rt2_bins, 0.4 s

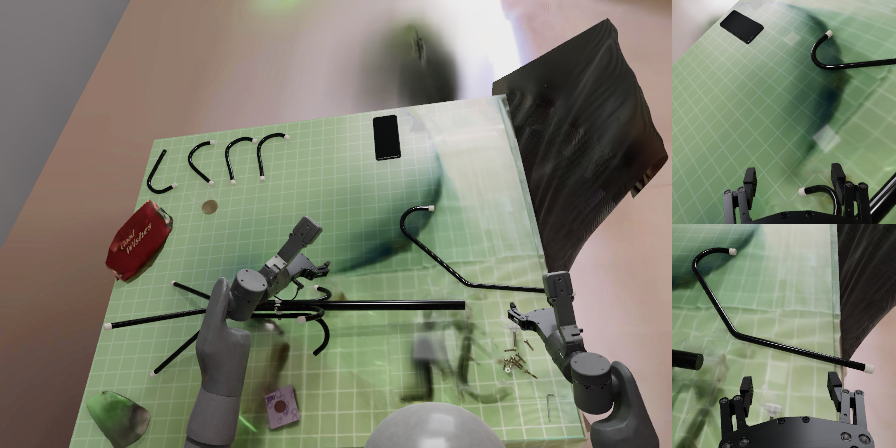R 465 -210 132, 81 14 -56, 17 -99 -1, 70. L 586 249 206, 68 -33 -65, -62 -73 -28, 70. Camera -4 1 1206, 55 16 -82, 1 -98 -18

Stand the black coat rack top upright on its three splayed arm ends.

0 128 128 128 128 128 128 0 120 142 124 165 160 94 0
